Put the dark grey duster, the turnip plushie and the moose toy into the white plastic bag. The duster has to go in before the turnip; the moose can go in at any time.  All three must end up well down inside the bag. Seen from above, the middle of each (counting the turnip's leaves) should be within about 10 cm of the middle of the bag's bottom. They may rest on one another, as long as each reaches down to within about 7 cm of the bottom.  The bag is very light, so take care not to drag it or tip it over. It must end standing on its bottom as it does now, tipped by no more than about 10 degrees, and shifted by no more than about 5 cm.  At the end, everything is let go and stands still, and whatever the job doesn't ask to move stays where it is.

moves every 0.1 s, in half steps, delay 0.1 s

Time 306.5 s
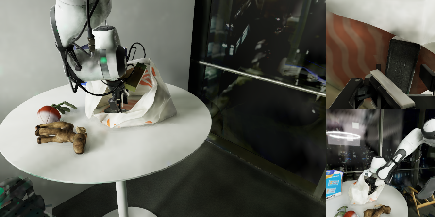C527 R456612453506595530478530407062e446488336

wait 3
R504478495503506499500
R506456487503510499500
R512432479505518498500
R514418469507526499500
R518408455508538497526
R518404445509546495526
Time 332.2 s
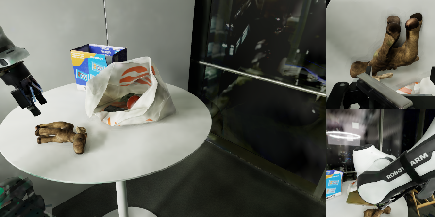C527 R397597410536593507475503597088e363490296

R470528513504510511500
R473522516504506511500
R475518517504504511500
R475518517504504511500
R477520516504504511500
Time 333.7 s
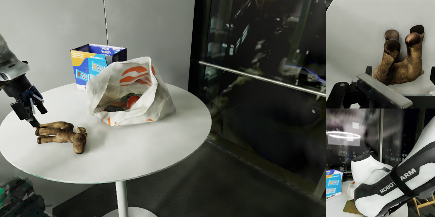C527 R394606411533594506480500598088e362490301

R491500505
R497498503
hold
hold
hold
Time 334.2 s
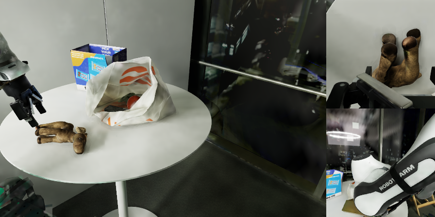C527 R393606412531595507480500598088e363490302

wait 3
R502514501
R502528501
R500544500
R499552502500498500500
R502554501
R502552501
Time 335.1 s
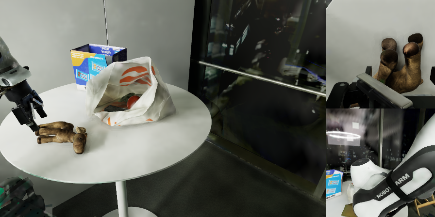C527 R392612412532595506480500598088e362491306

R503546499
R503540497
R502530496
R502522496
R500514496
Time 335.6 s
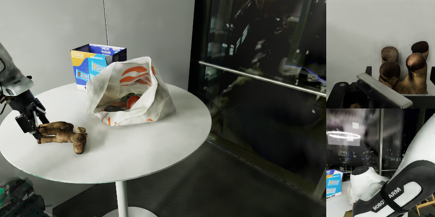C527 R393619412532595506480500598088e360492310

R499508497
R499506497
R501504498
R502504496500498500460
R502504496500498500460
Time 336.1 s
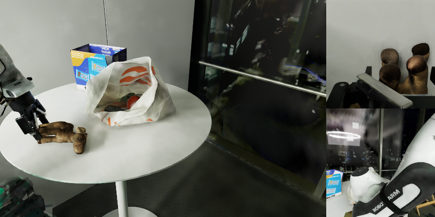C527 R393620413532595506480500598084e360493311

R502504496500498500460
R502502496500498500460
R500502496500498500460
R500502496500500500460
R500502496500500500460
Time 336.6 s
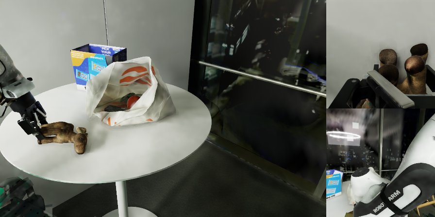C527 R393620413532595507479500598068e361492310

R500500496498500499460
R499500497
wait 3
R500478496
R498456495497498501490
R506430492495492502490
R513410491492484503490
R526410486487476505490
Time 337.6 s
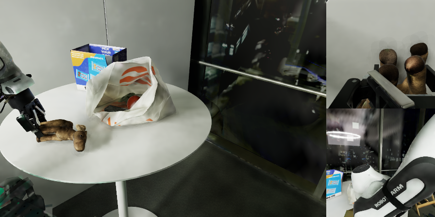C527 R393614412531595506476501597067e363490307

R535418481482470505490
R538436480482470505490
R538450480482470505490
R524466485488480501490
R515478491494488499490
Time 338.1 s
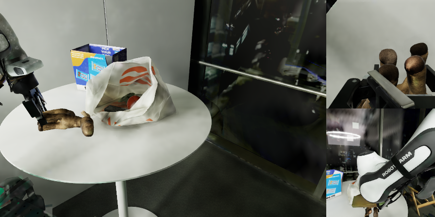C527 R399603409526597502460509591067e369485303

R507484494497494497490
R506484496498496495490
R507484499
R509482500
R508484501
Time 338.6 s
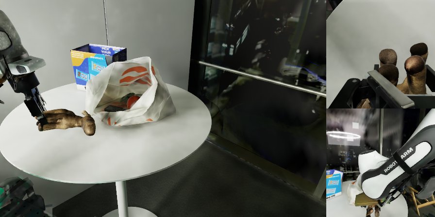C527 R399603408526597501457510590067e372484302

R505488502
R503492503
R501494503
R501496503
R501496503
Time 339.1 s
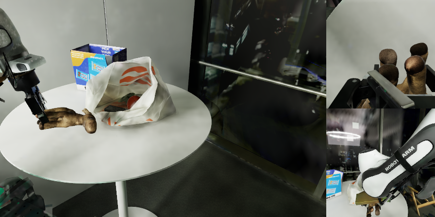C527 R400601408527596501457511590067e372484302

hold
hold
hold
hold
hold
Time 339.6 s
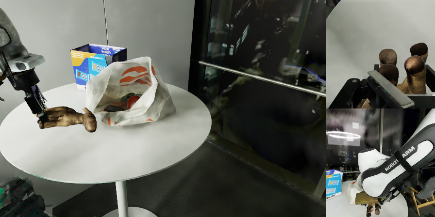C527 R400601408527596501458511590067e371484301

R514494493496488500490
R531484485491476500490
R548474476487462501490
R561470468482452501490
R567472464480448500490
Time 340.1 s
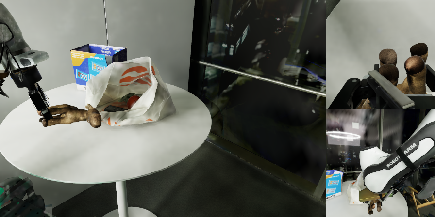C527 R406596407528596500447516583067e373483299

R567474462480444500490
R567474462480444500490
R567472462481442498490
R567472464481442498490
R566470466482440496490
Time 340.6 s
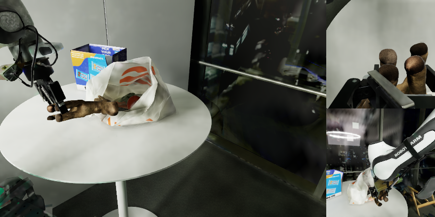C527 R419589402530595498424525560067e377481295

R564470470481440498490
R563470472481442498490
R564472476481442498490
R562474480483442499490
R562476484483440499490
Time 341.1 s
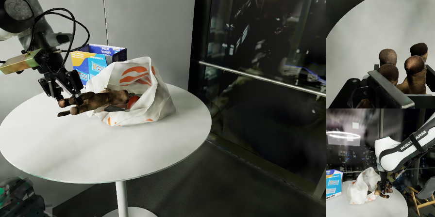C527 R431582398532595499409531528067e380480291

R560478488482440501490
R562480495482440501490
R561482501482440501490
R560486512483440503490
R560490523485440504490
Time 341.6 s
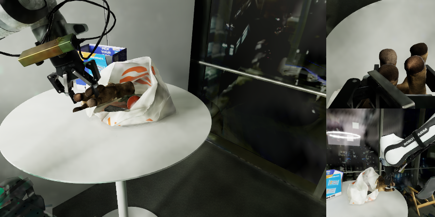C527 R444575397534594500406534493067e384478290

R562496537486440507490
R565502549487438509490
R570510563489438510490
R573516572488438512490
R573524581490440513490
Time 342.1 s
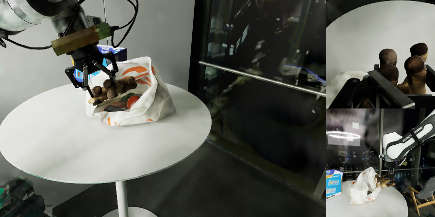C527 R457571402532595503414530459067e392476294

R572528589489444515490
R552528574492458512490
R543536581492466512490
R537540587493470510490
R518546591494482508490
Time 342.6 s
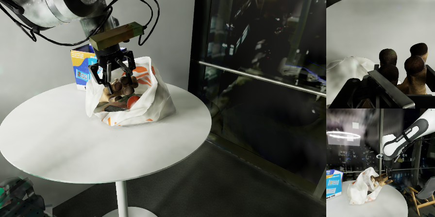C527 R466573413526597504425522438067e405473306

R501554595494494508490
R488560600495500506490
R480562603494506504490
R484560603495504502490
R489558596496502500490
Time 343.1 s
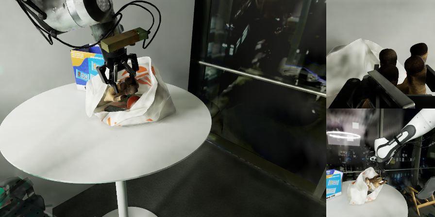C527 R466579427526597501426521437067e417474318

R494550576
R495548566495500502490
R494544557496498500490
R491540553
R489538548
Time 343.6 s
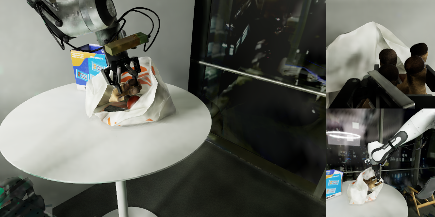C527 R467584438529596499426522437067e426478329

R488538541497498501490
R489536534
R488534532497496501490
R489534530
R489534530497496501490
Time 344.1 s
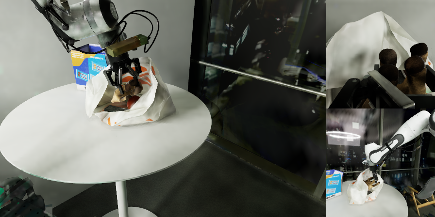C527 R468586442530595499426522436067e429481333

R489534528
R487530523
R486528516e505512524
R488526512
R487526509
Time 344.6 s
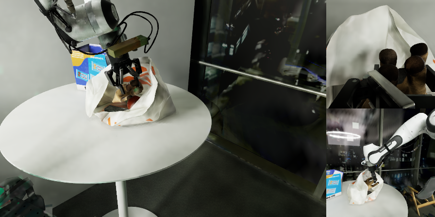C527 R468587445531595498427523436067e431482336

R485524509
R488522508
R491518505
R496510505
R497504503
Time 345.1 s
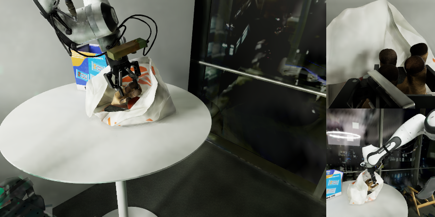C527 R466590445530595497427521435067e431483337

hold
hold
hold
hold
hold
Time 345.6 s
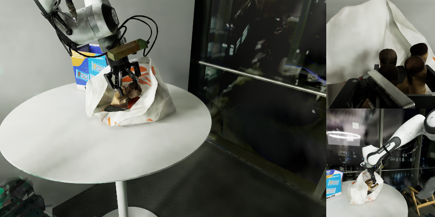C527 R466590446530596498427521436067e431483338

hold
hold
hold
R499500497500500500521
R500500496500500500521
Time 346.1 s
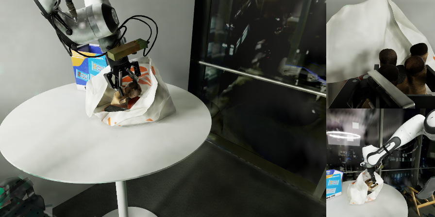C527 R466590446529596498427521435067e431483338

R500500496500500500521
R502500496501500498514
R502500496499500497505
R502498496
R502498496
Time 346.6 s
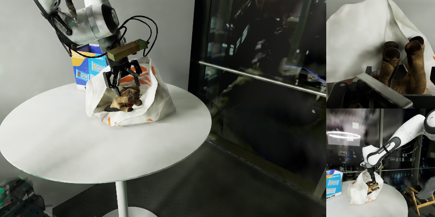C527 R466591446529596498427521435088e431483338

R502498496
R502498496
R502496496
R503496497
R503496497
R494476489500500500500
R486456478503498503500
R478432453507494510500
R469416429508490517500
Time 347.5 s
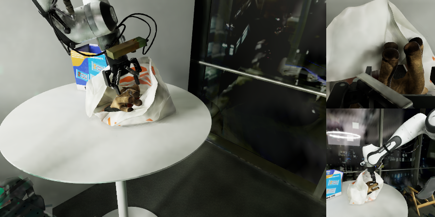C527 R465587445529596500428522434088e427481333

R475404414515486520500
R481400410520484520500
R492400422527484519500
R501402435531484518500
R506416452531486514500
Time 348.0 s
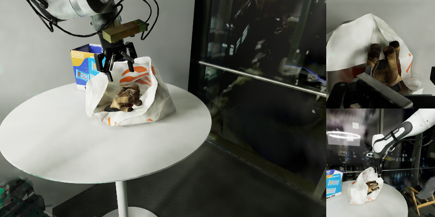C527 R462568432516598512430520431088e415474316

R508430464529486513500
R503460479520490509500
R497484492513494506500
R494500504507496503500
R492506512505496502500
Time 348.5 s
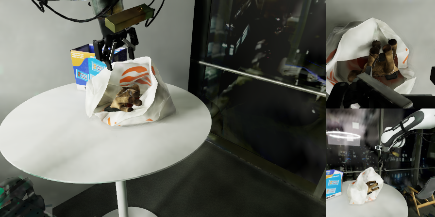C527 R463558426511597523432524431088e407473304

R493506515505496504500
R493504515505496504500
R494502513
R498502510
R499502508
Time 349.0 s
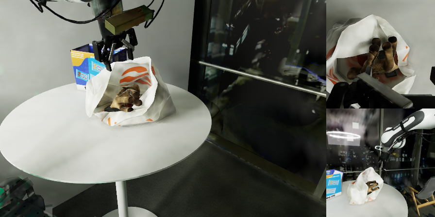C527 R462559427510596525433525430088e407473304

R499504506
R500504504
R501502503
hold
hold
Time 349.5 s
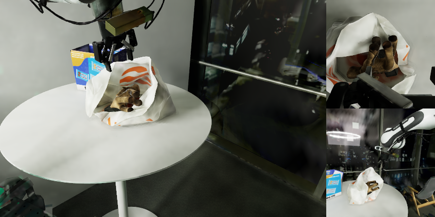C527 R462560427509596525433525430088e407473304

R502496501
R502496501
R504496502
R504496502
hold
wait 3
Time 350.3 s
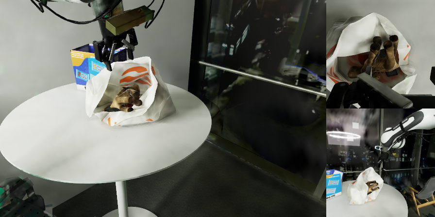C527 R463559427509596526433525430088e407473305

hold
hold
hold
hold
hold
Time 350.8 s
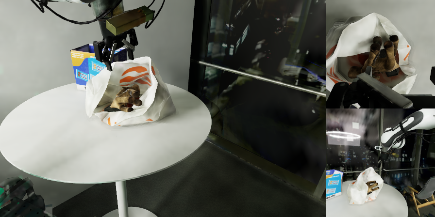C527 R463559428509596526433525430088e407473305

hold
hold
hold
hold
hold
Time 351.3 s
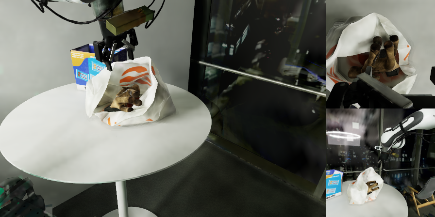C527 R463559428509596525433525430088e407473305

hold
hold
hold
hold
hold
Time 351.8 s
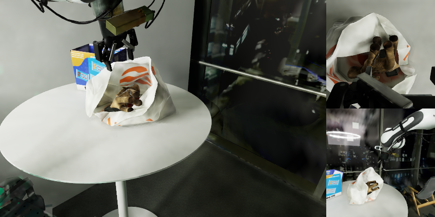C527 R463559427509596525433525430088e407473305

done
